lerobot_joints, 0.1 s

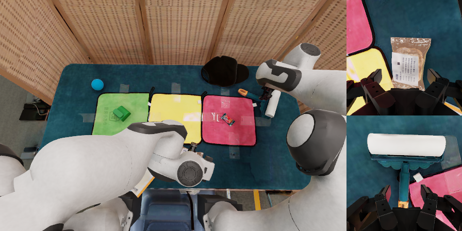R joints -24 32 4 -107 -3 139 47, 603 -473 83, 1 0 -100, -94 35 -1, 57. L joints 16 8 -63 -155 63 164 -43, 254 -85 78, 24 -8 -97, -92 30 -26, 85. Camera 159 -14 879, 35 1 -94, 4 -100 0
{"right_j1.pos": -23.6, "right_j2.pos": 31.6, "right_j3.pos": 3.5, "right_j4.pos": -107.0, "right_j5.pos": -2.6, "right_j6.pos": 139.1, "right_j7.pos": 46.8, "right_grip.pos": 67, "left_j1.pos": 16.4, "left_j2.pos": 8.1, "left_j3.pos": -63.0, "left_j4.pos": -155.5, "left_j5.pos": 62.6, "left_j6.pos": 164.1, "left_j7.pos": -42.9, "left_grip.pos": 100}

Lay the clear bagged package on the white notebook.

{"right_j1.pos": -23.6, "right_j2.pos": 31.6, "right_j3.pos": 3.5, "right_j4.pos": -107.0, "right_j5.pos": -2.6, "right_j6.pos": 139.1, "right_j7.pos": 46.8, "right_grip.pos": 67, "left_j1.pos": 13.6, "left_j2.pos": 13.0, "left_j3.pos": -58.7, "left_j4.pos": -153.7, "left_j5.pos": 72.9, "left_j6.pos": 161.8, "left_j7.pos": -50.0, "left_grip.pos": 100}
